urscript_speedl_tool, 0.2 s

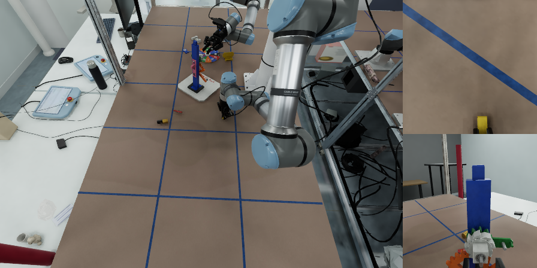R 33 757 1160, -62 27 -74, -76 3 65, 34. L 145 988 815, 2 100 1, 55 0 -84, 11. Camera 1006, 0 82 57, 100 0 0

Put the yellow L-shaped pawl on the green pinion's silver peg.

speedl(in_tool([0.000, 0.000, 0.000, 0.00, 0.00, 0.00]), a=5) # right
rq_move(157) # right
speedl(in_tool([0.000, 0.001, -0.006, -0.01, 0.01, -0.01]), a=5) # left
rq_move(187) # left
